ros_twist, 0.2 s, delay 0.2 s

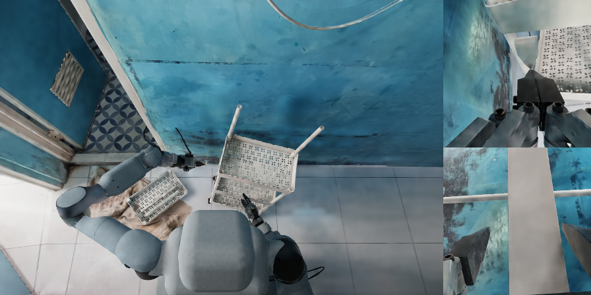R 265 -127 313, 87 50 -3, 7 -8 99, 71. L 431 73 324, 9 -77 -63, -97 7 -21, 1. Camera 34 -2 1574, 37 -1 -93, 0 -100 1

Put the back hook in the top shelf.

right_twist: {linear: {x: -0.023, y: -0.017, z: 0.000}, angular: {x: 0.00, y: 0.00, z: 0.00}}
right_gripper: {position: 0.073}
left_twist: {linear: {x: -0.031, y: 0.116, z: -0.072}, angular: {x: 0.07, y: 0.10, z: 0.20}}
left_gripper: {position: 0.000}
